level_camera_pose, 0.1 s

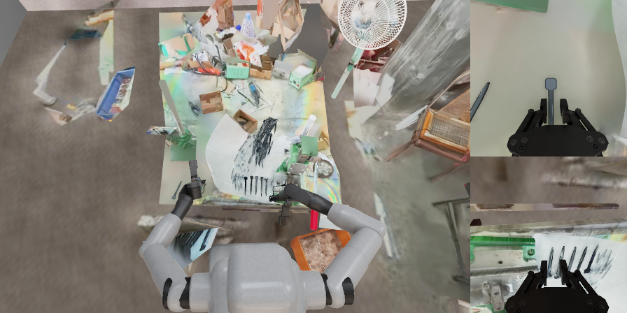R 188 1309 344, -22 97 13, -97 -22 -5, 18. L -227 1377 472, -8 88 46, 99 0 16, 20. Camera 1408, -1 91 42, 100 1 0
R547827336478597513403478495018 L443844368492588546599500516020

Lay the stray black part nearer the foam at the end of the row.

R547827336478597513403478494019 L443846367492588546599500516019
